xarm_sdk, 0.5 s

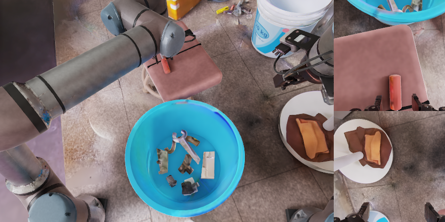R 353 -286 350, 31 -12 -94, -12 98 -16, 87. L 551 107 227, -1 0 -100, -29 96 0, 51. Camera -2 -11 874, 45 13 -88, 6 -99 -11
right.set_servo_cartesian([353.3, -285.9, 349.5, -170.3, 17.0, -170.1])
right.set_gripper_position(846)
left.set_servo_cartesian([551.3, 107.1, 227.1, -180.0, -0.4, -162.9])
left.set_gripper_position(491)

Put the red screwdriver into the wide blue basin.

left.set_servo_cartesian([553.5, 106.3, 199.3, -180.0, -0.5, -163.0])
left.set_gripper_position(484)
